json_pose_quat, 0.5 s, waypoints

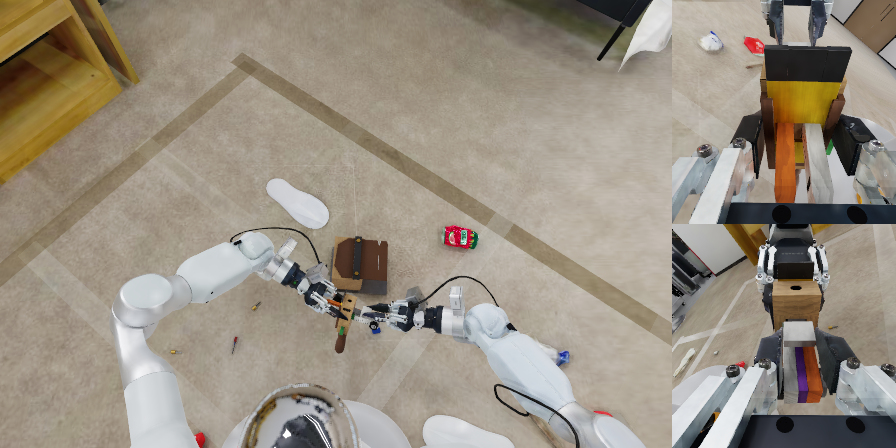R 376 -139 371, 19 94 -30, 79 -33 -51, 24. L 380 -84 343, -50 -83 -27, -79 31 52, 44. Camera 80 -30 1531, 43 -2 -90, -1 -100 2
{"right": {"position": [0.376, -0.139, 0.371], "rotation": [0.489, -0.741, -0.313, -0.336], "gripper": 0.024}, "left": {"position": [0.380, -0.084, 0.343], "rotation": [0.590, 0.572, -0.554, 0.137], "gripper": 0.044}}

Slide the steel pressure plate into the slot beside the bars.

{"right": {"position": [0.382, -0.123, 0.371], "rotation": [0.490, -0.741, -0.313, -0.337], "gripper": 0.000}, "left": {"rotation": [0.590, 0.572, -0.553, 0.137], "gripper": 0.000}}
